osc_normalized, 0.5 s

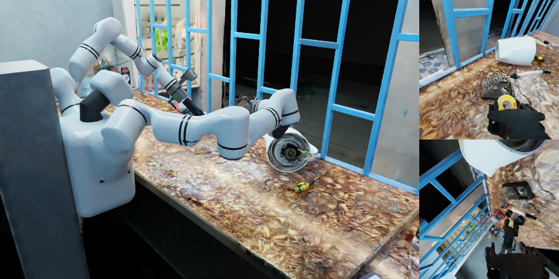R 446 -135 219, 33 91 -26, -74 8 -67, 61. L 480 41 102, 41 -58 -71, -72 -68 14, 45. Camera -335 -907 559, 60 70 -39, 76 -66 0

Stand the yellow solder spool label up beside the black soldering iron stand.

[0.000, 0.000, 0.000, 0.000, 0.000, 0.000, -0.99, 0.103, 0.077, -0.081, 0.246, 0.063, -0.021, 1.00]
